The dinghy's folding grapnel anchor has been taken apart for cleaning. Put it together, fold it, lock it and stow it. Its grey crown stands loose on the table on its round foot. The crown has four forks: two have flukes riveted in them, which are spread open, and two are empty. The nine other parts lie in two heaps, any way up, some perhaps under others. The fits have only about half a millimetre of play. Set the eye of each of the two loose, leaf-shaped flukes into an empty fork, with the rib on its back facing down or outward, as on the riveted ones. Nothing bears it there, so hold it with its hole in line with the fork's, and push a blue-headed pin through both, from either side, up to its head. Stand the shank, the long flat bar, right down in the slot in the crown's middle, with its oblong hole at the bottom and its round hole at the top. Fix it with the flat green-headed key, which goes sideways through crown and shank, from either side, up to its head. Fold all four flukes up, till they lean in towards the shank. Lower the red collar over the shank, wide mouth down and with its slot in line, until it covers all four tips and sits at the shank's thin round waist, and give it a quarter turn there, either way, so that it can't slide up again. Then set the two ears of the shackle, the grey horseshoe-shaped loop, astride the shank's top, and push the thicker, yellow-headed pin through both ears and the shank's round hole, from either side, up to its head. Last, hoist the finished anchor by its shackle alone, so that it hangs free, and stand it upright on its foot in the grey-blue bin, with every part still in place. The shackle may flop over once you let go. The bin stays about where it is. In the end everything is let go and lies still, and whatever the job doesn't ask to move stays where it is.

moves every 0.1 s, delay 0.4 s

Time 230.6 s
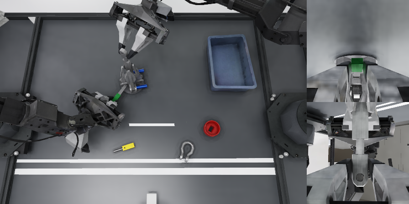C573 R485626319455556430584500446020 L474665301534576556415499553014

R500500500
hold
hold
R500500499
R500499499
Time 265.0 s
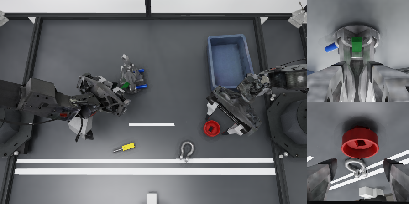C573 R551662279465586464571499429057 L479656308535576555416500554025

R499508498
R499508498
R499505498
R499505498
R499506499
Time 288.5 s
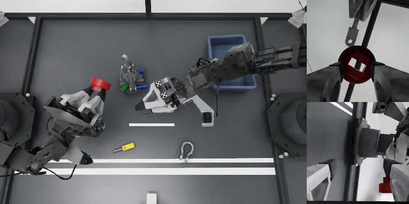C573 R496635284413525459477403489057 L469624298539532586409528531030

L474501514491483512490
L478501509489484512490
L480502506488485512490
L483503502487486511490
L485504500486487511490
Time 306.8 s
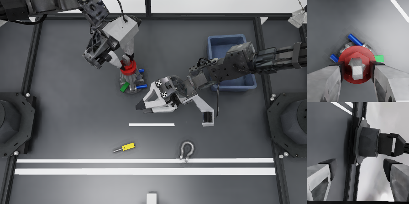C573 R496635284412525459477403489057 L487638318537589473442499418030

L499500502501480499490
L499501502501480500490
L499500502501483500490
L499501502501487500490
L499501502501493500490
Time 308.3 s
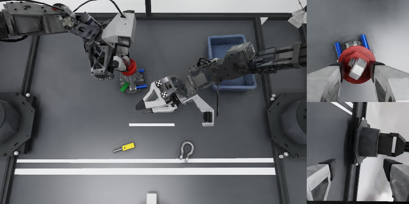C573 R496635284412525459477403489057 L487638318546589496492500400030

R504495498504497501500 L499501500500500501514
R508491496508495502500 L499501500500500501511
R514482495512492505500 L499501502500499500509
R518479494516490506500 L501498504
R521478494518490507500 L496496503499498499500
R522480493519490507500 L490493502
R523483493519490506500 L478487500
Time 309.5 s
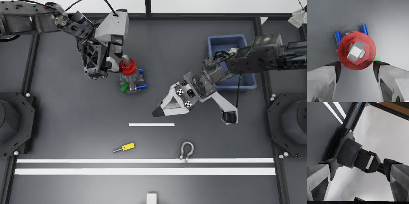C573 R506625280418530451493411456057 L481637319544590496494498400040

R517495499514494504500 L475494469494499504500
R516496500513494503500 L476495470495499505500
R517497501514494503500 L477497468494498508500
R518497501516494503500 L477498465492498510500
R515498501513495503500 L482500471493499509500
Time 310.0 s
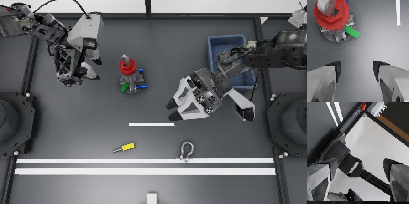C573 R515620278422537449506424435057 L466633308539592491497491400040

R516498502515494503500 L488500473494498511500
R519499504517494503500 L493501472493496514500
R518499504517494503500 L501500471494496517500
R515501504515495502500 L508500474495496518500
R509503503509497501500 L515500476498495518500
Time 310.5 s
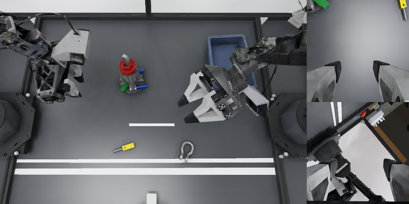C573 R522618278424542451515438423057 L457633296528595483504482402040

R503503503504499500500 L520502476499495518500
R500504503 L528506477501496517500
R499504502 L534510478503497516500
R499503502 L529508484503499511500
R499503502 L528511485503500508500
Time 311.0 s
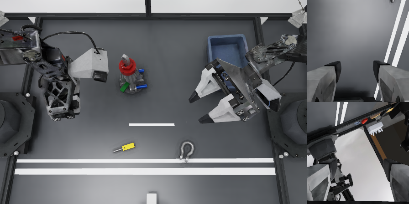C573 R528617279426549454523454414057 L456635285502597477520477405040

R499503502 L532514485503499507500
R499503501 L533516484503499506500
R499502501 L533518483503500505500
L532520483503500505500
L531520484503500504500
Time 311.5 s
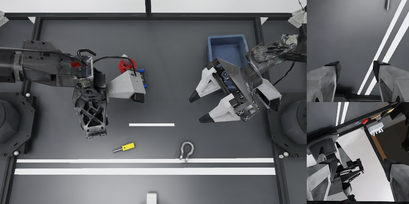C573 R528617279426549454523455414057 L468642277480596480531487406040

L528521484503501503500
L525519486502501502500
L522516486502501501500
L519513488
L514507491
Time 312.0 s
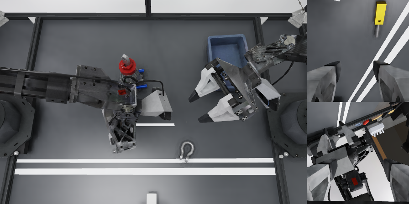C573 R528618280426549454523455414057 L478651272472595484533494406040

L513504492501501499500
L512503493
L511503493
L510502493501501499500
L509502493
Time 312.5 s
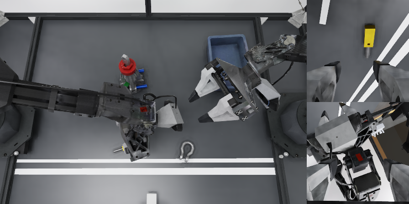C573 R528618280426549454523455414057 L485660268468594486533498406040

L510501492
L510500493
L509499495
L508496495
L507494496
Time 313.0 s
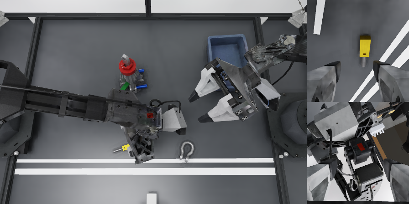C573 R528618280426549454523455414057 L486664267466593488533500406040

L506494495
L506494496
L507494496
L505495496
L502496497
L501497499
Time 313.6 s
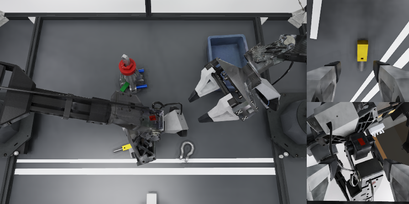C573 R528618280426549454523455414057 L487665266466593488533500406040

hold
L500498501
L501498501
L501498500
hold
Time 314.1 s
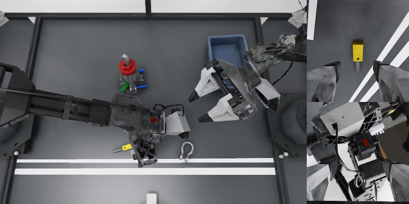C573 R528618280426549454523455414057 L489664265468594488532499405040

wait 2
L495507500500499502491
L491515498499500503491
L491514498499500503495
L490519498
L490522499500500503500
L490523498500500503500
L490522499500501504500
L489520498500501504500
L490518499500501504500
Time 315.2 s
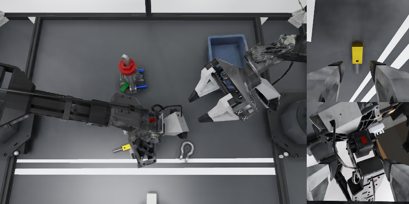C573 R528618280426549454523455414057 L488666265468594487533499406032

L494513499500501502500
L496509500
L498507500500501501500
L499507499
L498507499
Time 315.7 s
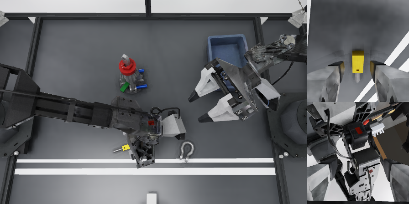C573 R528618280426549454523455414057 L487671265468594487534499406032

L498506499
L498507499
L497507499
L498505500
L498503500
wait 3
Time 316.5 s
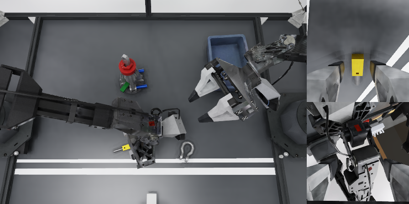C573 R528618280426549454523455414057 L487672264467594487533499406032

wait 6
L500500500500500500468
L500500500500500500468
L500500500500500500483
L500500500500500500487
L500500500500500500487
L500500500500500500487
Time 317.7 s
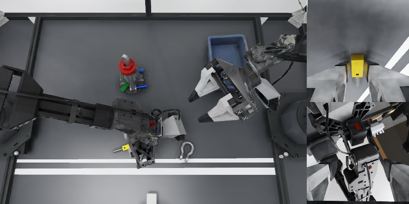C573 R528618280426549454523455414057 L487672264467594488533499406016

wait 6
L501496500
L500492501
L501480501
L502470501
L504464500
L505464500500500497490
L504474500
L504484500
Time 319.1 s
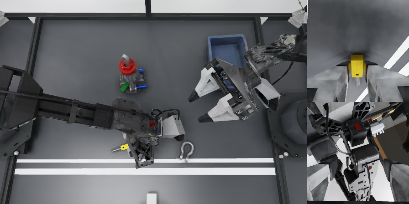C573 R528618280426549454523455414057 L486671264465593488532500405015

L504489501500498497490
L504490500
L504490500
L504490500
L503493500
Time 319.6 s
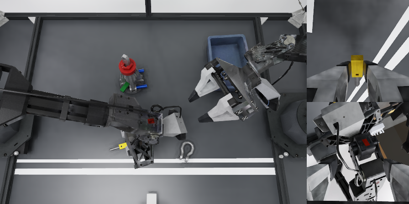C573 R528618280426549454523455414057 L486663264465593488531500405015

L503496501
L501498501
L501498501
hold
hold
hold
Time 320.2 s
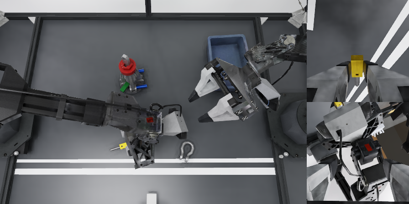C573 R528618280426549454523455414057 L486661264467594488532499405015

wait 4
L493501500498496503490
L486501500496491506490
R498496499501499501500 L481498499494486507490
R496492498501499502500 L477498498492484509490
R496501496504496502500 L478496495491482510490
R496510494506492501500 L478494493491482510490
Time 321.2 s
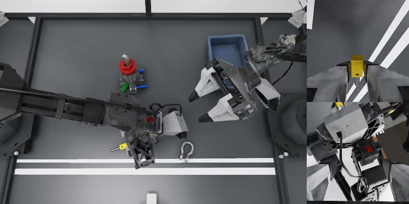C573 R528618280426549454523455414057 L486660264467593486535498406015

R496521492509488500500 L479494492491482511490
R496528490510485499500 L480494491491483511490
R498533490511483499500 L481494491491483511490
R499535489511482500500 L483494491491483511490
R501537489511482500500 L484493491490483511490
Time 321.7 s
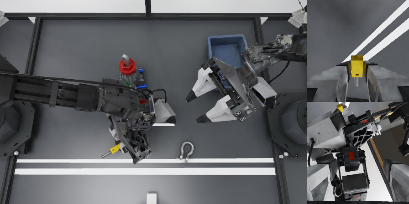C573 R527619279427550453529461413057 L479657262463587466558493419015

R503536489510482500500 L484493491490483511490
R505536489509482500500 L485492490490483512490
R506535488509481500500 L487492491490483512490
R506534487509480501500 L488492492490484513490
R506532486508480501500 L488493492490484513490
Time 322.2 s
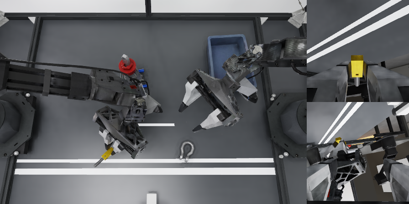C573 R526635276441560445553477418057 L474653257464575444580493440015

R507532486507480502500 L489492492489484513490
R508532486507479502500 L490492493489484513490
R510531487506479502500 L491491494489483514490
R511531486505479503500 L492491494489483515490
R511526487504482503500 L493491495489484514490
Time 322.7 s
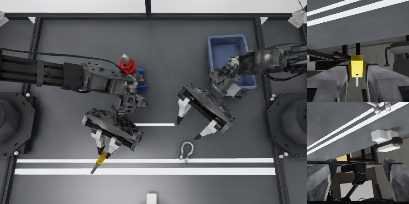C573 R528648272455566440573488433057 L471648254469562428592499460015

R510521489503485502500 L493491495488484514490
R507512493502491501500 L495490497488484514490
R504505496501495500500 L496491497487484515490
R503501497 L498490498487484514490
R503500497 L498490499487484514490
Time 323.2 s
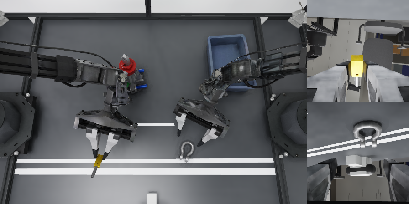C573 R531661267470569434589497455057 L470643252480547414598511483015

R503500497 L499490500487485514490
R503500497 L499491502487485515490
R503501498 L500491503486484514490
R503500498 L501490504486484514490
L502490506485484514490
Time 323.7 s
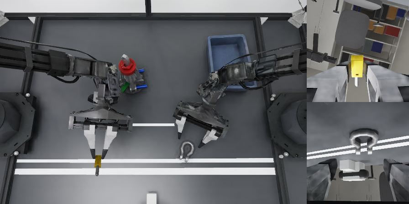C573 R532663266473570434591497460057 L470637251495530405596527503015

R502500499 L502491507485485514490
L503491508485485514490
L503492509485485514490
L503492511485485513490
L503493512484485513490
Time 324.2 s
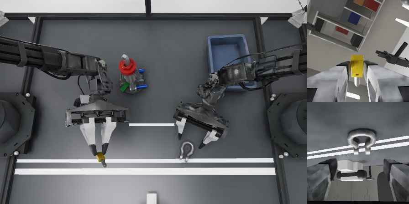C573 R532664266474570433592497461057 L473632254513513402587545518015

L504494514484484513490
R499498500 L503495515484485513490
L503495517483485513490
L502496518483485513490
L502498519483485512490
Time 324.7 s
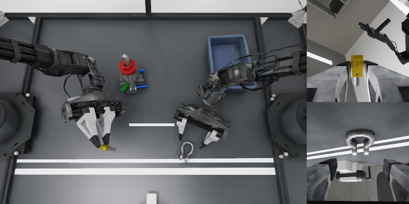C573 R533664266474570433592497461057 L476627259534499406574562526015

L502499519483485512490
L501501521482485512490
L501501522482485511490
L499504523482485512490
L498505524482485511490
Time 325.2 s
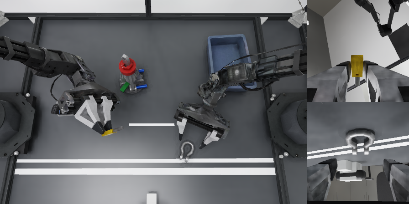C573 R533664266474570433592497461057 L478623266554487417558578525015

L498506526482485511490
L496507525481485511490
L495509525481485511490
L494511526481485510490
L492513526481485510490
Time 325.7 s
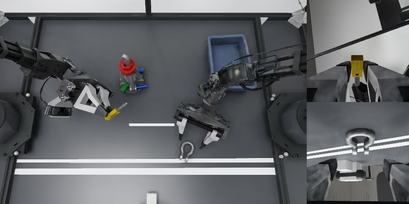C573 R533663266474570433592497461057 L480621278574478437541589517015

L492516526482485510490
L493515518486490508490
L493515514487492508490
L492515513488492507490
L492516513488492507490
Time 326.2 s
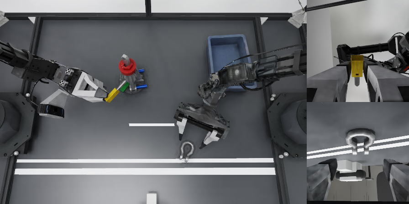C573 R533663266474570433592497461057 L479621290588474461530595504015

L493515511489493507490
L494514507491495506490
L494514505492497505490
L494514507492496505490
L494514507491496505490
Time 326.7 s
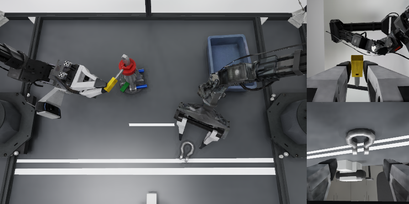C573 R532663266474570433592497461057 L478623296593475472526597497015

L495513507492497505490
L495513504493498505490
L495513501494499505490
L496513499495499504490
L496512498495499504490
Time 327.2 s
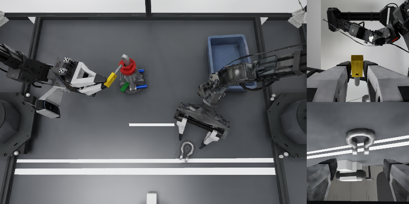C573 R532663266474570433592497461057 L477624299594475478524597493015

L496513498495499504490
L495512497495500504490
L497508498497500502490
L498505499
L499503499
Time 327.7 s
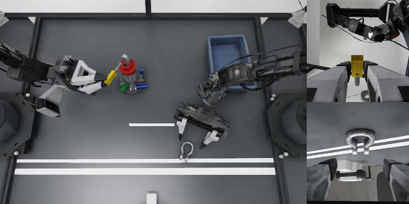C573 R532663266474570433592497461057 L477624300595476480523597491015

L499502499
hold
hold
hold
R502506497499501499500
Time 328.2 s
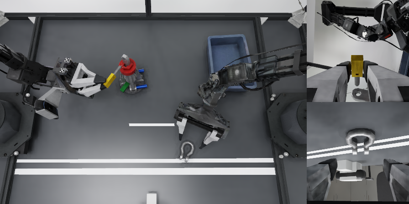C573 R532663266474570433592497461057 L476627300596478481520597488015

R505512494
R504517492
R502519491
R501514493
R501512494
R501512494
R501511494
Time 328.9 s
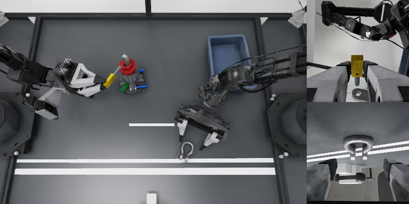C573 R533667264473569433592498460057 L476627300596477481521597488015

R501510495
R501510496
R498506497
R496503499500499500500
R495501500
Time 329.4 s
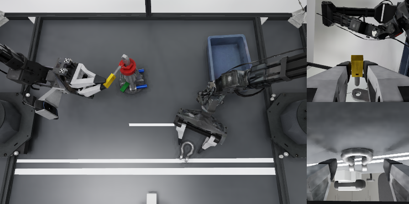C573 R532671263473569433592497460057 L476627300596477481521597488015

R496501500
R497501500
hold
hold
R500502499
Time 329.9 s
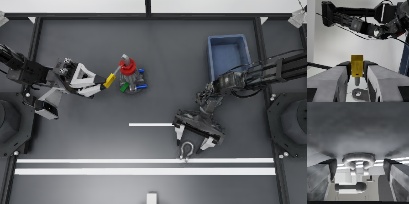C573 R532672262473569433592498460057 L476627300596477481521597488015

R500502499
hold
hold
hold
hold
hold
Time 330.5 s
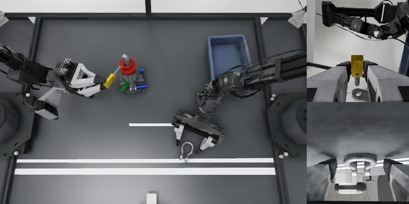C573 R531672262473569433592498461057 L476627300596477481521597488015

R500500500501500500460
R500500499501500500460
R500500499500500501460
R501500499500500501462
R501500501500500500462
R501500500500500500462
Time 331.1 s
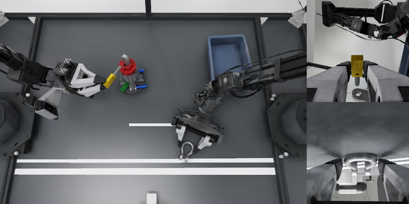C573 R531672262474569433592497461041 L476627300596477481521597488015

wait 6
R501496501
R500491502
R500480502
R498471501
R498469501
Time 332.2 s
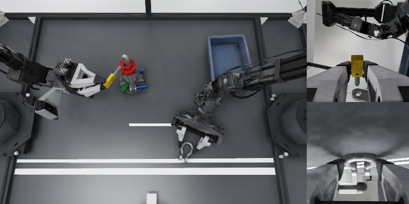C573 R531672262473569433592498461039 L476627300596477481521597488015

R498471501
R497481502
R496489502
R494494502
R494494502
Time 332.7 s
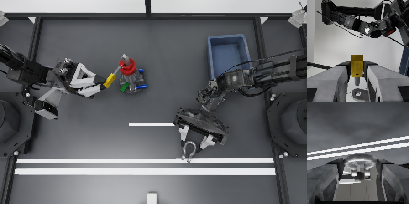C573 R532664262474570433592497461039 L476627300596477481521597488015

R494495502
R494495502
R495496502
R497497501
R498498501
